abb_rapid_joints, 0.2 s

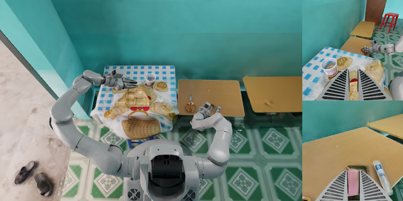R joints 22 -26 -149 -72 153 50 -35, 645 -421 57, 67 -48 -57, -59 -81 0, 27. L joints -82 62 153 -87 -81 -2 -53, 591 185 461, 29 -77 -58, -94 -35 -1, 21. Camera -154 41 1502, 51 3 -86, 2 -100 -2
T_ROB_R: MoveAbsJ [21.6,-26.3,-149.0,-71.5,153.4,49.8,-35.3], vmax, fine, tool0;
T_ROB_R: g_MoveTo 27.0;
T_ROB_L: MoveAbsJ [-82.0,61.6,152.9,-86.9,-81.3,-2.5,-52.9], vmax, fine, tool0;
T_ROB_L: g_MoveTo 20.8;

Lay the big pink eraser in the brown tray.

T_ROB_R: MoveAbsJ [20.7,-25.4,-148.4,-69.7,154.1,48.8,-35.5], vmax, fine, tool0;
T_ROB_R: g_MoveTo 19.8;
T_ROB_L: g_MoveTo 21.9;
